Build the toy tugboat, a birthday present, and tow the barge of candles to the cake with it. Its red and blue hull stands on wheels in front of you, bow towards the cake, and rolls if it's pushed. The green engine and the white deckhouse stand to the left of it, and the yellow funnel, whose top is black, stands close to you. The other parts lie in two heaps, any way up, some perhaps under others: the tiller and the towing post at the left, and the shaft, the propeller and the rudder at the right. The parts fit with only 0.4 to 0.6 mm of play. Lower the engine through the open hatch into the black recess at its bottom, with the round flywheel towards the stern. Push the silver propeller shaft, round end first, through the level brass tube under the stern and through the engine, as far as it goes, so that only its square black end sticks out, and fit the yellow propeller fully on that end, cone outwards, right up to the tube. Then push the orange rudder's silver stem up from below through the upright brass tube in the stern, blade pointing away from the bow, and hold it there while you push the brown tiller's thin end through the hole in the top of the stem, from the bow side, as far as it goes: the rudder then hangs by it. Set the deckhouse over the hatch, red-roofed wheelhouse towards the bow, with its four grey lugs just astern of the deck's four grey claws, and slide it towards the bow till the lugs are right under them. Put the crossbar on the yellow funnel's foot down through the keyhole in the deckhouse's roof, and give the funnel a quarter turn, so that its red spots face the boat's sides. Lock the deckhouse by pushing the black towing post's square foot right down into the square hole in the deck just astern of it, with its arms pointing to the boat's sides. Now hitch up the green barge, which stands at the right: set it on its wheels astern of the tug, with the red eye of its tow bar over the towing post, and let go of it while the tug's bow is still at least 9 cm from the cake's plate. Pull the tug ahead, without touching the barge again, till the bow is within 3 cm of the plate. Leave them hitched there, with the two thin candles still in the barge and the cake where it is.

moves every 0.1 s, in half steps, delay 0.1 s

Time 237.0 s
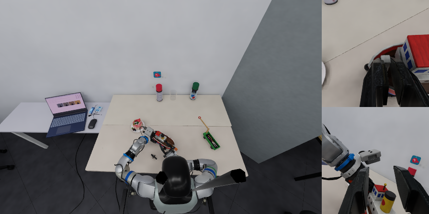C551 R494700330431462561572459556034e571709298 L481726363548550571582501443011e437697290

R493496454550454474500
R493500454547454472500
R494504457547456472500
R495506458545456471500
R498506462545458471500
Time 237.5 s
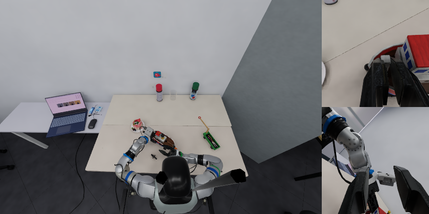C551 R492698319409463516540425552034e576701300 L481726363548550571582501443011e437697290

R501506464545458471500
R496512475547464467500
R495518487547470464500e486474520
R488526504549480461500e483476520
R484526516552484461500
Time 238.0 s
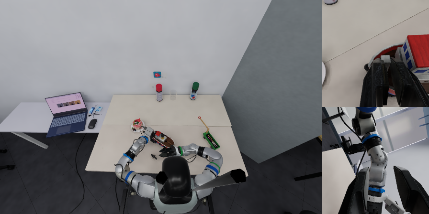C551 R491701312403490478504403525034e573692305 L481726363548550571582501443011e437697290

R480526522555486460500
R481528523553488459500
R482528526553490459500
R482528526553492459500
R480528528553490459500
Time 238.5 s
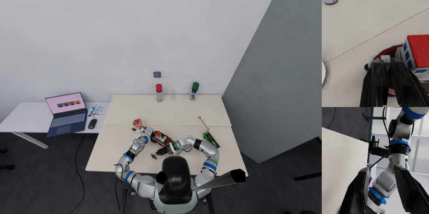C551 R486707314411533469472406479034e566684311 L481726363548550571582501443011e437697290

R480528528553490459500
R484538526553492459500e461478514
R490548522552494461500e464488509
R495564521555498463500
R498576520558500463500
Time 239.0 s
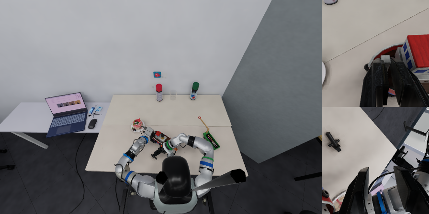C551 R483718317431570484450437440034e557679314 L481726363548550571582501443011e437697290

R502592518558502460500
R502594518558502460500
R504588522555504463500
R506584523551506465500
R506566523540508474500e461542500
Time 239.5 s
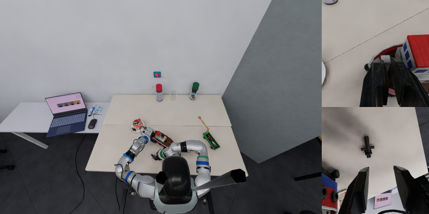C551 R484738319456588517440485421034e548682315 L481726363548550571582501443011e437697290

R506550523531508480500e471538497
R506526523520508489500
R502508518510506497500
R504502512503506500500
R501502508499506502500
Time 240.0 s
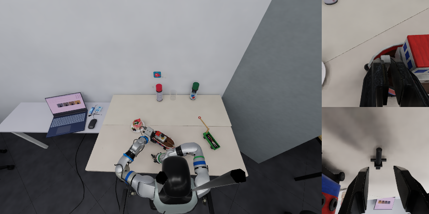C551 R484744320463588529440501420034e543687315 L481726363548550571582501443011e437697290

R501502508499506502500
R501502508499506502500
R501500506
hold
hold
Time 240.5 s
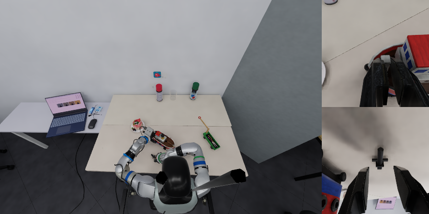C551 R484744321463588530439501421034e543688315 L481726363548550571582501443011e437697290

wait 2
R497512500
R494524501497502500500
R493528503
R494520501
R496516502
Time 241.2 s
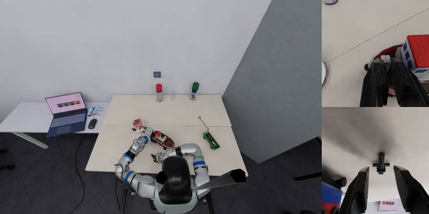C551 R483748321464588530437500423034e542690315 L481726363548550571582501443011e437697290

R496516499
R496518499
R494518501501500498500
R494518501
R497512500
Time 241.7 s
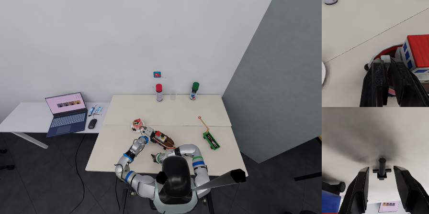C551 R482751322464589530436500423034e541692314 L481726363548550571582501443011e437697290

R500508500
R500504497
R500502497500498500466
R498502496500498500466
R498502496500498500482
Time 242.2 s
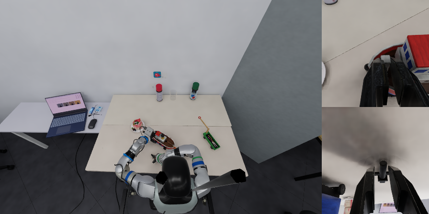C551 R482752322464589530436500423009e541692314 L481726363548550571582501443011e437697290

R498502499501498498492
R500502497500498500492
R501502498500498500492
hold
hold
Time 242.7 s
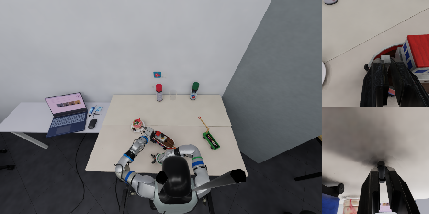C551 R482752322464588530436500423009e541692314 L481726363548550571582501443011e437697290

hold
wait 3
R504484498498502499492
R503466495
R505446496489510505492
R500432500485518514492
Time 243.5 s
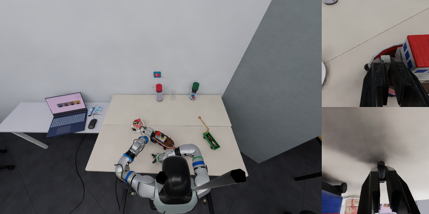C551 R484749322465589529435499424009e543691314 L481726363548550571582501443011e437697290

R507434505477532523492
R508434503470540528492
R508434506467546533492
R509434504465546532492
R507434505467544533492
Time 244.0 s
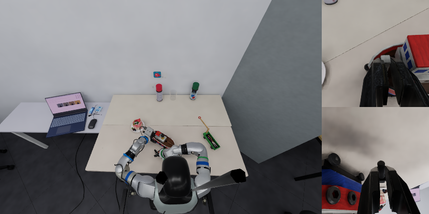C551 R489737325459588523417474450009e553688314 L481726363548550571582501443011e437697290

R508436506468542531492
R507442505473538528492
R505448506476534524492e529512491
R506452502477534526492e528516488
R510452502478536528492
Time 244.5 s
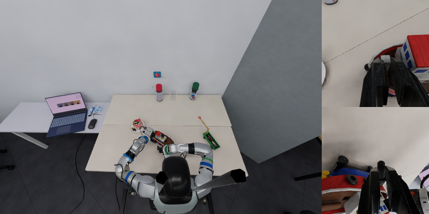C551 R492728326450584518414452484009e562689312 L481726363548550571582501443011e437697290

R518450498477540533492
R522450493472542537492
R525448493471546541492
R523446492470548543492
R525446493471550541492
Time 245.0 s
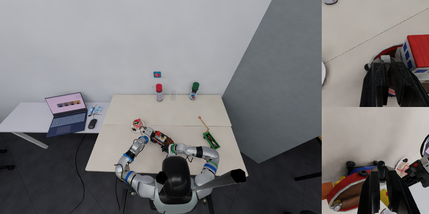C551 R498720325437575521430433525009e571694306 L481726363548550571582501443011e437697290

R526444494471550541492
R522446503467548540492
R516446511465546539492
R509448529461544538492
R504450537458542539492e477530506
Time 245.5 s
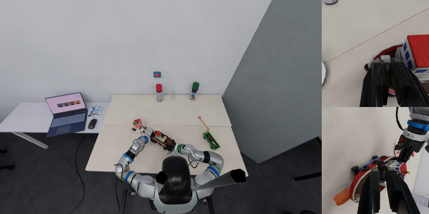C551 R503710326426562528466431564009e575698302 L481726363548550571582501443011e437697290

R503452544455542539492e469528513
R506452548454544538492
R508466545453544536492
R506476543455544537492
R509502540456546535492
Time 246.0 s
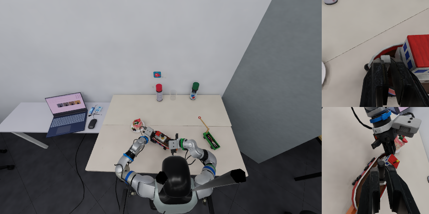C551 R502702335419550532507454589009e568705303 L481726363548550571582501443011e437697290

R511526540457548533492
R514542539459550530492
R516544543462550530492
R515544542467546526492
R512546538471540524492
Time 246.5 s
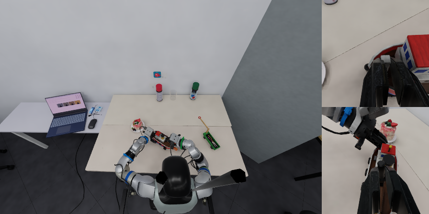C551 R504711343422543546547491588009e559715300 L481726363548550571582501443011e437697290

R504542525482526515492
R499540519490514508492
R496520509
R492506501
R492496497
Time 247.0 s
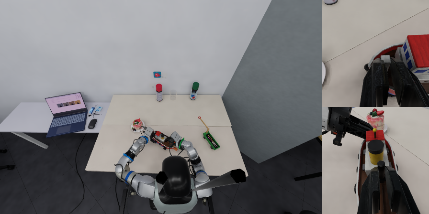C551 R505719347426543552558503581009e555720295 L481726363548550571582501443011e437697290

R493496495
R493496495
R493496495
R495496497
R495496497
R497496498
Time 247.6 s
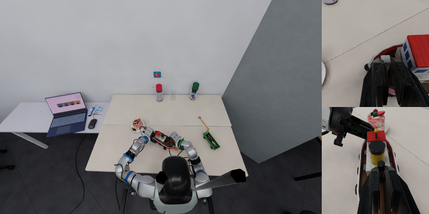C551 R504719347425542551558503582009e555721295 L481726363548550571582501443011e437697290

hold
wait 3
R497504498498500503492
R493508495494498508492
R496512499497498505492
R499510504
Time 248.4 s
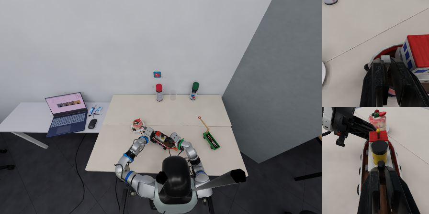C551 R503719346424541551558505582009e554721294 L481726363548550571582501443011e437697290

R499510504
R499512502
R500508500
R502506501
R502504501
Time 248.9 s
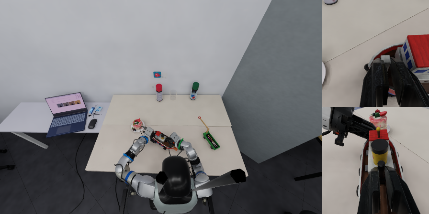C551 R503720347424540550557505582009e554722293 L481726363548550571582501443011e437697290

R502504501
R502504501
R502504501
hold
hold
hold
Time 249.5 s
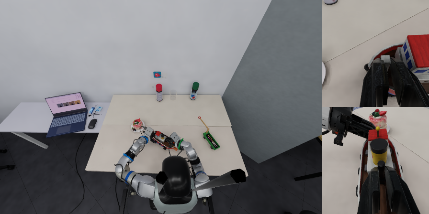C551 R503721347424541550557505582009e554722293 L481726363548550571582501443011e437697290

R500502500
R498502499
R498504499
hold
R498504499
R500504500
R500506500
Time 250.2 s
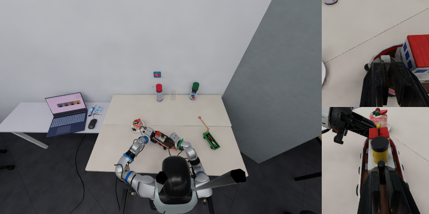C551 R503722347424541550557505582009e554722293 L481726363548550571582501443011e437697290

R500506500
R500508500
R500506500
R500504500
hold
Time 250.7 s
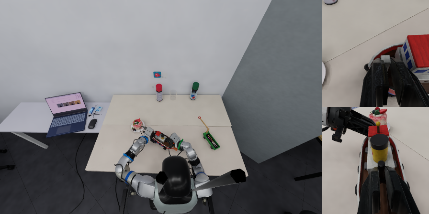C551 R503723347424541550557505582009e555723292 L481726363548550571582501443011e437697290

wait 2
R500504500
R498506499
R498508499
R500508500
R500508500
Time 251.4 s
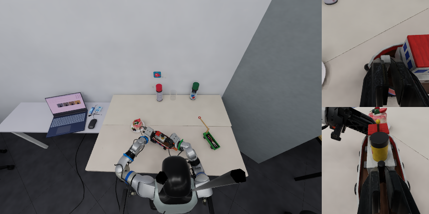C551 R503724347424541551557505582009e555723291 L481726363548550571582501443011e437697290

R500508500502500501492
R500508500
R500506500
R500504500500500500516
R500504500498500499516
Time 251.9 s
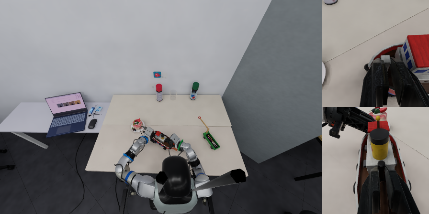C551 R503725347423540551557505582012e555724290 L481726363548550571582501443011e437697290

R500504500498500499511
hold
hold
hold
R506486492499500502500
R511474484500498503500
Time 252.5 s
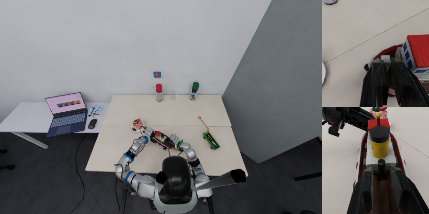C551 R503726346424541550557506582023e556723290 L481726363548550571582501443011e437697290

R530466482499498502500
R541468480496498499500
R573480483487502494500
R595490483482504487500
R617500487477506484513
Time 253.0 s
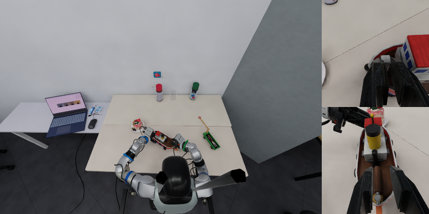C551 R516722343427548549559507581023e564720291 L481726363548550571582501443011e437697290

R624502487474506484513
R624490501478510490506
R621478512483516493500
R616456533495524497500
R616440547506528499500
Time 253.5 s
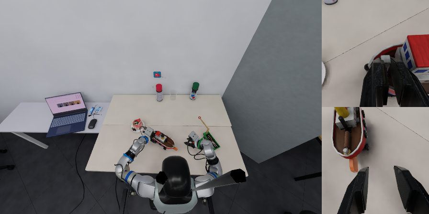C551 R544720344439563547567511573035e579708289 L481726363548550571582501443011e437697290

R618440548509532494500
R622448542510532490500
R631468529506534477500
R639484517504536466500
R626510522507532473500
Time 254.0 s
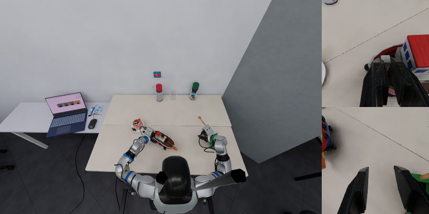C551 R571711352461568562583497555035e586700288 L481726363548550571582501443011e437697290

R609532532510528485500
R578546550519520508500
R558552560525514520500e481534509
R538546554523510523500
R531534543521508519500
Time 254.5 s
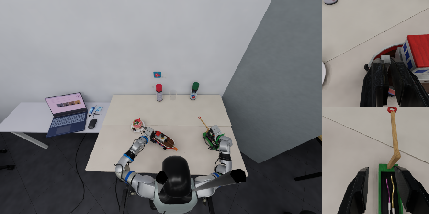C551 R586724361468561573590497543035e585702288 L481726363549550571582501443011e437697290

R518520534516504516500
R515514528514502512500
R513504516510502507500
R508500506
R506494502
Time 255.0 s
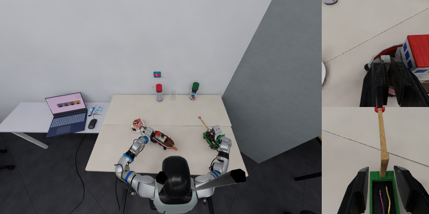C551 R588728366464552577591501541035e582704291 L481726363549550571582501443011e437697290

R503490502
R504492501
R504492501
R503492502
R503494500
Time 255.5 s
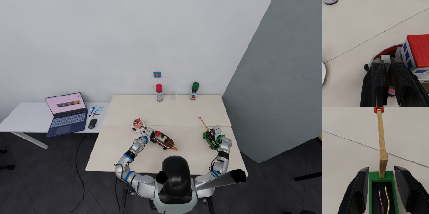C551 R588728366464552578591501541035e582704291 L481726363549550571582501443011e437697290

R503496500
hold
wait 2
R499506509
R497514515
R495518518
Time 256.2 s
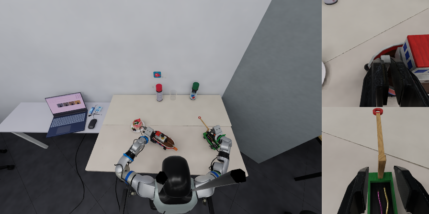C551 R588727367465550579591501541035e582704291 L481726363549550571582501443011e437697290

R493520510
R494518508
R493516510
R492518511
R493518510
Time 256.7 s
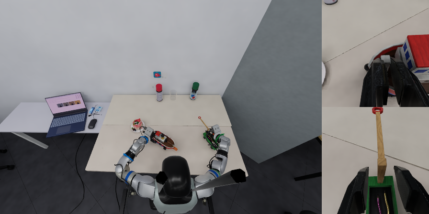C551 R587730369464551578591501541035e580703294 L481726363549550571582501443011e437697290

R493518510
R493514507
R493510503
R494506501498498499465
R494504501500498500465
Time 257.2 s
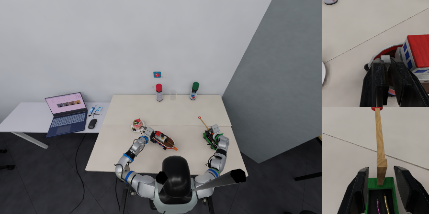C551 R587732370464551578591501541020e579703296 L481726363549550571582501443011e437697290

R494506501498498499480
R494504501498498499491
R494504501498498499491
R497504500500500500491
R498504499
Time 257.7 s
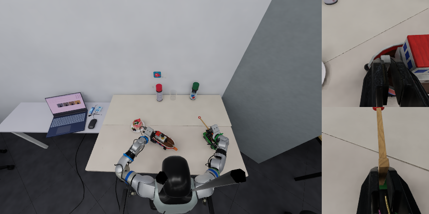C551 R587732371464551578591500541010e579703296 L481726363549550571582501443011e437697290

hold
hold
R498504499
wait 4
R498488499499500502491
R497472498499498504491
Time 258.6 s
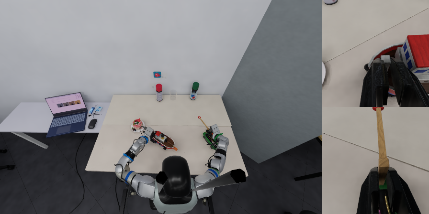C551 R587732371465551579591500541010e579704295 L481726363549550571582501443011e437697290

R480460486500494503491
R469448478504492501491
R438448459508482499491
R416454449510476500491
R402460438510472500491
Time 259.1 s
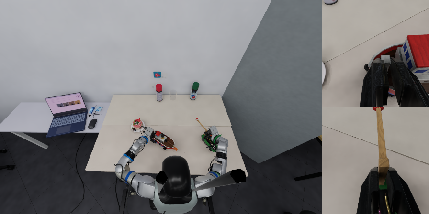C551 R578730362457554573587504549010e581708287 L481726363549550571582501443011e437697290

R395462437509472501491
R398464433509472501491
R399470432509472501491
R401474433510472500491
R402476431508472499491
